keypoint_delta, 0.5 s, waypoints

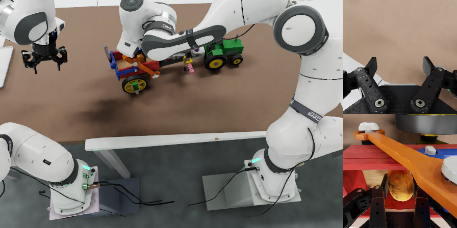R -134 804 659, -5 98 18, -96 0 -29, 40. L -473 730 549, -32 94 -11, 83 34 44, 78. Camera 914, 0 90 44, 100 0 0

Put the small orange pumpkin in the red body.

R499496501463500488538500511 L500500500504502502496499498
